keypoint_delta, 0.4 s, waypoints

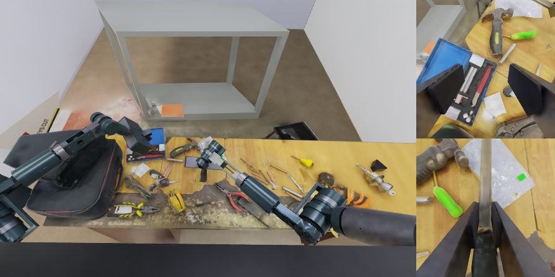R 7 830 436, 4 89 46, 100 0 -8, 15. L -237 760 497, 39 89 25, 54 0 -84, 55. Base. Camera 889, 2 82 57, 100 -3 0

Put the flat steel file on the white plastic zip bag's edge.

R499502500515500500486500502 L500500500497500503502500496 B500500500
